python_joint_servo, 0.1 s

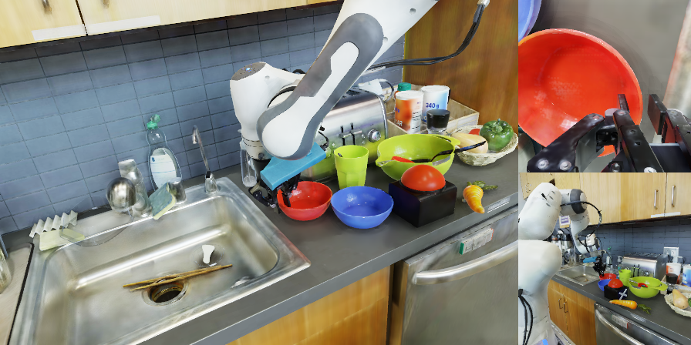R joints 26 36 0 -101 -20 137 38, 618 261 42, 13 -19 -97, -4 98 -19, 26. Camera -25 587 481, 83 -36 -43, -45 -89 -12
arm.servo_j([0.456, 0.628, -0.002, -1.759, -0.354, 2.391, 0.655])
arm.gripper.move(0.026)

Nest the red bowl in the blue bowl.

arm.servo_j([0.454, 0.624, 0.001, -1.763, -0.357, 2.390, 0.658])
arm.gripper.move(0.000)
